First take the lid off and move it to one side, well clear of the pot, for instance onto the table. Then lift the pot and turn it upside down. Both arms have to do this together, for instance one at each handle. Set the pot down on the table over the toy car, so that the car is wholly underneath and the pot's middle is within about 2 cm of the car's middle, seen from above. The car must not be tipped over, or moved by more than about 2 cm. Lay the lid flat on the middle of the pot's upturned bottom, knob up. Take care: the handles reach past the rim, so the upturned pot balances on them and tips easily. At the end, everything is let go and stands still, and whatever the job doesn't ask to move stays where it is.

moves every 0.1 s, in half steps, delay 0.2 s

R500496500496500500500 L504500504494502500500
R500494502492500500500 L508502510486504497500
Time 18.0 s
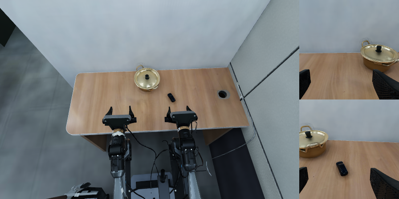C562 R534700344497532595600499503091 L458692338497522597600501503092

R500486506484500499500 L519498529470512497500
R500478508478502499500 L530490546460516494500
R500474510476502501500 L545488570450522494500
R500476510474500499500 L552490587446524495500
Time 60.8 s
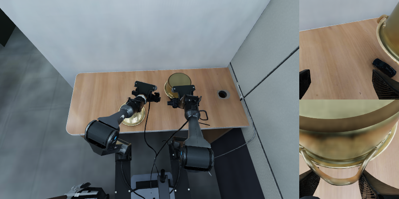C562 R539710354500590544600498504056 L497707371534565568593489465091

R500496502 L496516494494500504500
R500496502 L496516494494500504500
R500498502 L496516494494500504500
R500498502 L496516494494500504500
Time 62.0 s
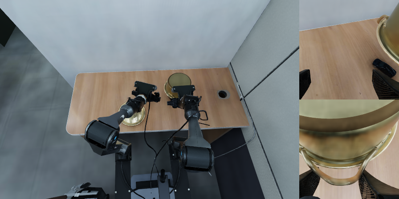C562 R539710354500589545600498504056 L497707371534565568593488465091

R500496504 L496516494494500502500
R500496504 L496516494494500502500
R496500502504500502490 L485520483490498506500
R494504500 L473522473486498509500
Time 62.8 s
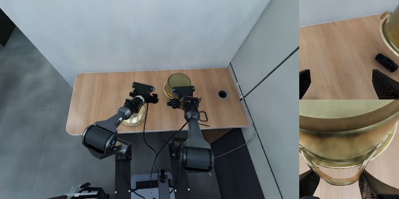C562 R538711354499589546600498504056 L493707368532567567594489467091

R486582499502486504490 L412542412461484520500
R492578504502492502490 L431536429467490516500
R500560504 L452528448475494513500
R504548502 L464524456480494509500
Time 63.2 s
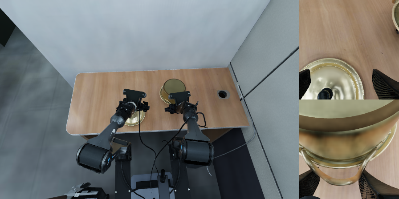C562 R534722352493589546599501514056 L478711354518582555597494477091

R504536500 L474520463484494505500
R504528498 L476520467484496505500
R502522496 L479518471486496505500
R502520496496502500490 L481518473486496505500
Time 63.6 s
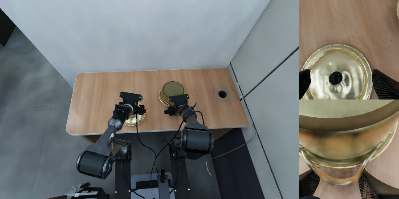C562 R534731353492588548599501515056 L472713348512587549598497481091

R502518494 L483518473486496505500
R500516494 L481518475486496505500
R498514494 L483518475488496503500
R498512494 L483516477488498503500
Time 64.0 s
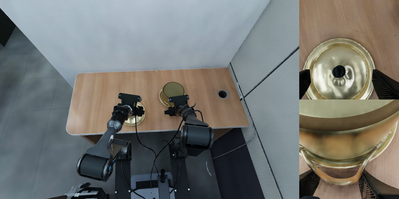C562 R535733354493588548599501514056 L470714345510588546598498482091

R496512494 L485516477488498505500
R496510494 L487516479488498505500
R496510494 L491514482490498504500
R496510494 L491514484490498502500
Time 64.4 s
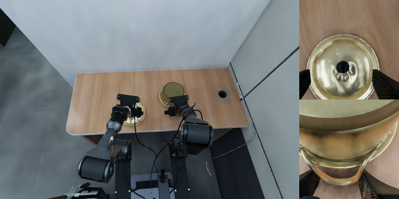C562 R535734354493588548599500514056 L468714344508589545599499484091

R496508492 L493514486490498502500
R496508492 L493514486490500504500
R494508492 L497514486492500502500
R494508492 L497514486492500502500
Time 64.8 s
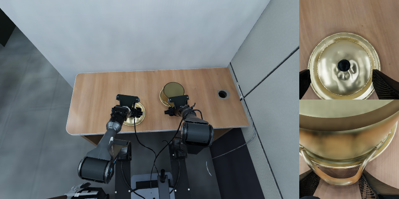C562 R535734354493587548599500514056 L467714343508589544599499485091

R494508492 L497514488492500502500
R496508492 L497512488492500502500
R496508492 L496512490492500502500
R494508492 L497512488492500502500
R494508492 L497512488492500502500
R494508492 L496512490492500502500
R496508492 L496512490492500502500
R496508492 L497512488492500502500
R496508492 L497512488492500502500
R494508492 L497512488492500502500
R494508492 L497512488492500502500
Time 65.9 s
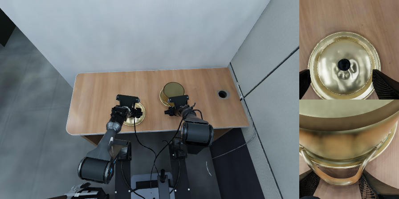C562 R535734354493587548599500514056 L467714343508590544599499484091

R494508492 L497512488492500502500
R494508492 L497514488492500502500
R494508492 L496512490492500502500
R496508492 L498510494494500502500
R496508492 L498508494
R496508492 L498506496
R494508492 L498508496
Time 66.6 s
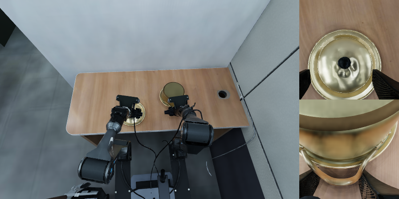C562 R535734354493587548599500514056 L467715342507590543599499484091

R494508492 L498508496
R494508492 L500506496
R494508492 L498506496
R496512492 L500522502496500502487
R496514492 L502538508496500502487
R494512492 L503550518498498500479
R494512490 L505556526500500500485
R495508488496498504522 L505554528500500500483
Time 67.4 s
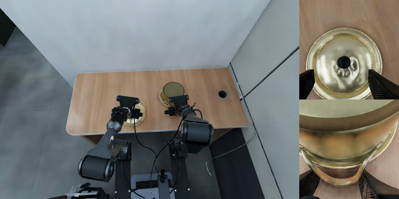C562 R535734355493587549599500514056 L467718342507591542599499485076

R495506488496498504522 L505550528502500500490
R493506488496498504528 L503540520500500500495
R493508488496498504512 L501528516
R491508488496498504510 L502518510
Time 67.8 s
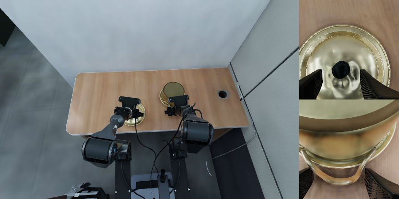C562 R535734355493587549599500514078 L468727346507591540599499485056

R491508488496498504506 L500512504
R493508488496498504500 L500508502
R493506488496498504500 L500506500
R492506490496498504500 L500506500
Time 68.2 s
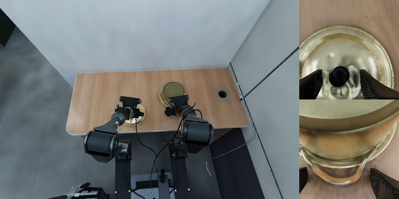C562 R535734355493587549599500514090 L468729347508591540599499484056

R492506490494498504500 L498506500
R491506488496498504500 L498506500
R490504490496498504500 L500506500
R488498489496496504500 L500506500
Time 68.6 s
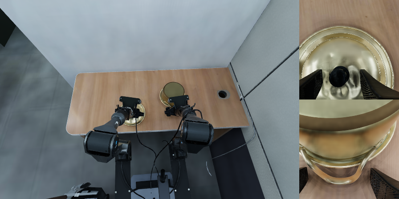C562 R535734355494587549599500514091 L468729347508591541599499484056

R489494487496496506500 L500506500
R489490483496496506500 L498506500
R489486483496496506500 L498506500
R493484482496498504500 L500504500
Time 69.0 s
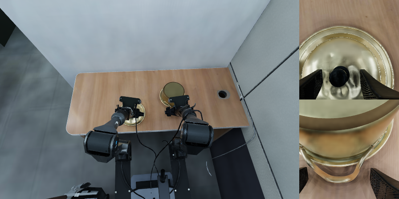C562 R536733354494587549599499513091 L468729347508591541599499484056

R497482480494498504500 L500504500
R501474478494502502500 L500504500
R503468476494504500500 L500504500
R513436475496508500500 L500504500
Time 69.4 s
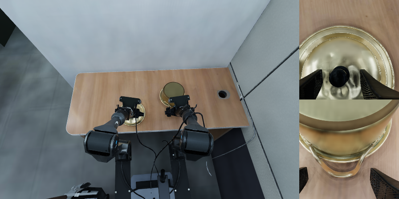C562 R535730352493587549599500514091 L468729347508591540599499484056

R521408475500512500500 L498504500
R525386483506506502500 L498504500
R527380489512500505500 L500504500
R518400495516490503500 L500504500
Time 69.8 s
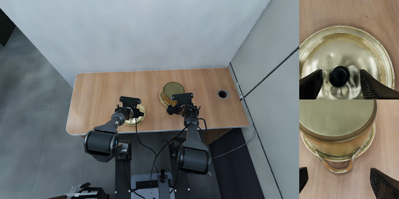C562 R538717351496585552600499509091 L468729347507591540599499484056

R506420498516484503500 L500504500
R498450498512482503500
R494468498508486502500
R492486496504490502500 L500504500
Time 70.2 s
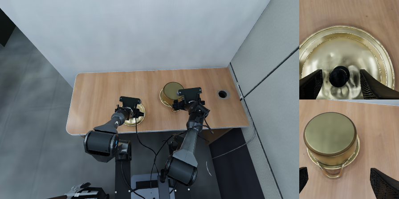C562 R543700352495579561599498511091 L468729347507591540599499484056

R490494496500494504500
R490500496498494504500
R490502496496496504500
R492502496496496504500
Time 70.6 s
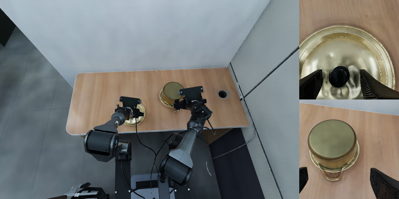C562 R543697353493576564599497515091 L468729347507591540599499484056

R492502494496498504500
R492504494496496504500
R490504494496498504500
R490504494496496504500
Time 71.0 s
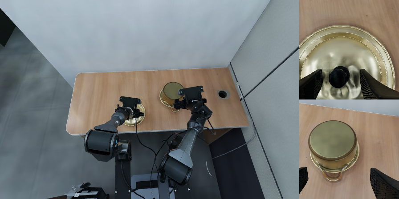C562 R543696353493576564599497515091 L468729347507591540599499484056

R490504494496498504500
R492504494496498504500
R490504494496498504500
R492504494496498504500
R492504494496496504500
R492506494496496504500
R490504496496496504500
R490504496496498504500
R490504496496498504500
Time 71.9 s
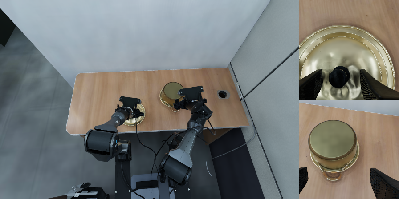C562 R543696353493576564599497515091 L468729347507591540599499484056

R492504496496498504500
R494504496
R494504494
R494504494
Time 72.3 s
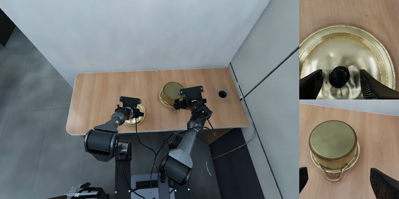C562 R543696353492576564599497515091 L468729347507591540599499484056

R492504496
R492504496
R492504496
R494504494 L500500500500500500460
R494504494 L500500500500500500460
R494504496 L500500500500500500460
R494504496 L500500500500500500478
R494504496 L500500500500500500478
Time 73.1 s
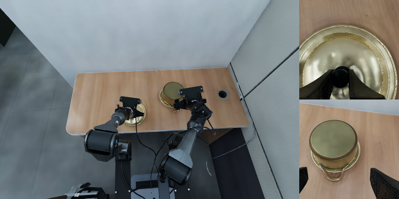C562 R543696353492576564599498515091 L468729347507591540599499484023

R494504496 L500500500500500500478
R494504496 L500484500
R494504496 L500470498
R494504496 L516432509500506500490
R494504496 L533400524502514500490
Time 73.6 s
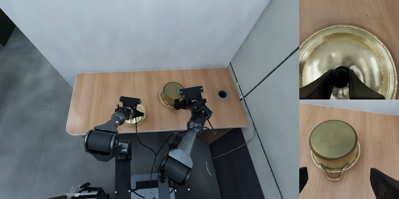C562 R543696353492576564599498515091 L468729347507591540599499484023

R494504496 L566384543502526500490
R496502498 L592386551502536498490
L611398555502540498490
L621412558500540498490
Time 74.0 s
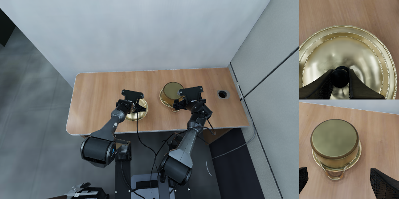C562 R542697352491577563599498516091 L474715352510591540597500476023

L631428558498534496490
L635436559498530496490
L642454555498528496490
L646468551498526496490
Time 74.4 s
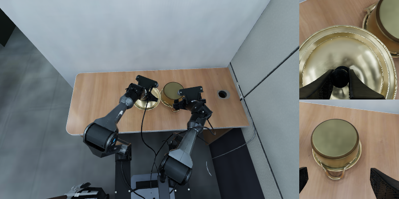C562 R542697352491577563599498516091 L493702363519591538590500457023

L642488543498526498490
L634502535498524502490
L613508526500522502490
L593508519500518502490
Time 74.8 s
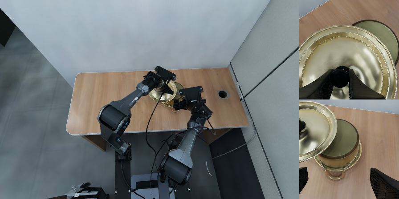C562 R542697352491577563599498516091 L513699371524591534583499444023

L563502513502514502490
L544496508502510502490
L524490503502506502490
L512486501
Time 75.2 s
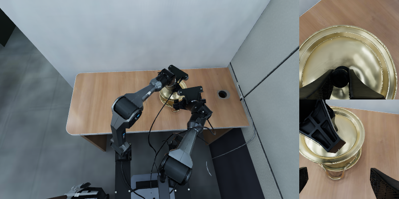C562 R542697352491577563599498516091 L530703375526592530577499436023

L506486500
L504484500
L504484500
L504486500
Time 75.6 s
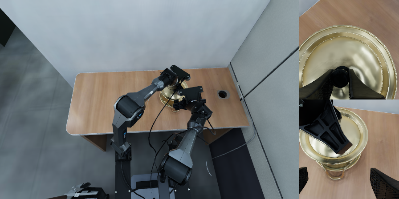C562 R542697352491577563599498516091 L532704376526592530576500435023

L504486500
L504484500
L504484500
L504484500
L504486500
L504486498
L504488498
L504488498
L504488498
L502488500
L502490500
L502490500
L502490500
L502490498
L502490500
L502490500
L502490500
L502490498
L502492498
L502492498
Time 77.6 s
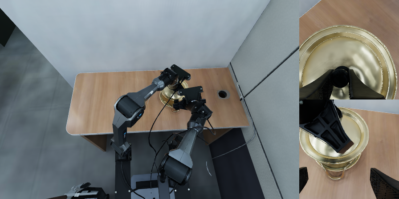C562 R542697352491577563599498516091 L532703376526592530576500435023

L502492500
L502492500
L502492498
L502490500
L502492500
L502492498
L502492498
L502492498
L502492500
L502492500
L502492500
L502492498
L502494498
L500494498
L500494500
L500494500
L500494500
L500494500
L500494500
L500494500
L500496500
L498500500
L494502498
L494508498
L492514498
L494518500
L498518502
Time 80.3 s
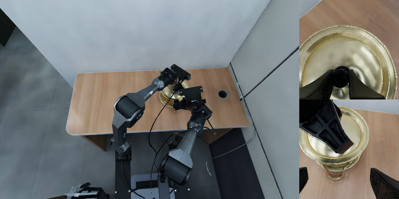C562 R542697352491577563599498516091 L532702375526592530575500434023

L500514504
L500514504
L498512504
L498512502
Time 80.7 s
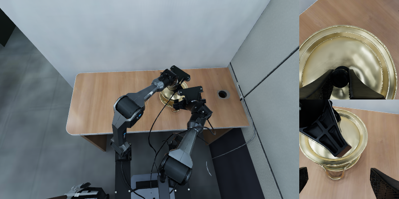C562 R542697352491577563599498516091 L532704375526592530575500434023

L498510502
L498510502
L498508504
L498508504
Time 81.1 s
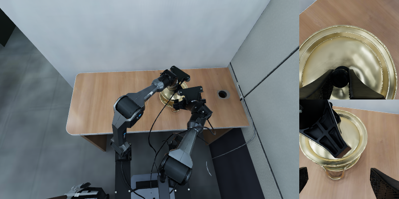C562 R542697352491577563599498516091 L532705375526592530575500434023

L498508504
L500508504
L500508504
L500508502
L500508502
L498508500
L498508500
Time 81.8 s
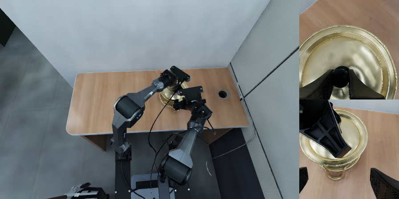C562 R542697352491577563599498516091 L532705375526592530575500434023

L498506502
L500506502
L500506502
L500506502
L500504502
L500504502
L500504502
L500506502
L500506502
L500504502
L498504500
L498506500
L498506502
L500504502
L500504502
L500504502
